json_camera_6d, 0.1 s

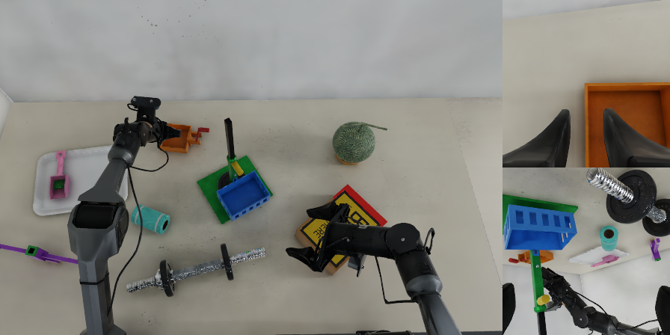R 115 144 851, -75 1 66, -48 68 -55, 103. L -272 -115 1144, 7 -16 98, 99 11 -5, 25. Camera 1046, 0 -43 -90
{"right": {"position": [0.115, 0.144, 0.851], "rotation": [0.454, 0.730, 0.510, -0.475, 0.683, -0.555], "gripper": 0.103}, "left": {"position": [-0.272, -0.115, 1.144], "rotation": [0.096, -0.981, -0.168, 0.993, 0.106, -0.051], "gripper": 0.025}}

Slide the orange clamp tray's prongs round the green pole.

{"right": {"position": [0.115, 0.144, 0.851], "rotation": [0.454, 0.731, 0.510, -0.475, 0.683, -0.555], "gripper": 0.104}, "left": {"position": [-0.271, -0.114, 1.145], "rotation": [0.096, -0.981, -0.167, 0.993, 0.106, -0.051], "gripper": 0.026}}
